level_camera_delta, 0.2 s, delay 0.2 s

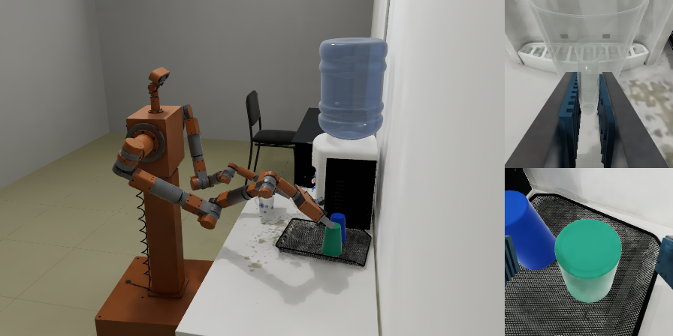R 284 772 1546, 75 65 12, 16 1 -99, 88. L 165 832 1912, 89 43 -15, -18 1 -98, 10. Base. Camera 922, 0 34 94, 100 0 0

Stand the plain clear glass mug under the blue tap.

R500500500500500500501 L518500484500500500490 B500500500
